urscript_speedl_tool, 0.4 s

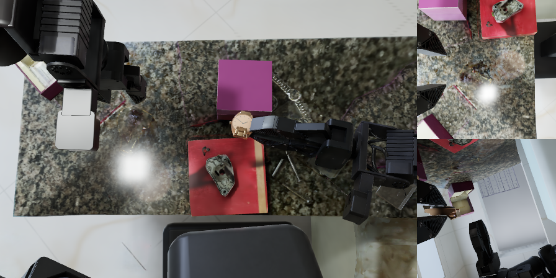R 56 716 154, -97 2 24, 6 -95 30, 15. L -177 670 205, 0 100 0, -100 0 4, 43. Camera 886, -4 98 19, 100 4 0

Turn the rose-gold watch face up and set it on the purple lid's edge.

speedl(in_tool([-0.007, 0.009, -0.026, 0.01, -0.07, -2.01]), a=5) # right
rq_move(255) # right
speedl(in_tool([0.000, 0.000, 0.000, 0.00, 0.00, 0.00]), a=5) # left
rq_move(147) # left
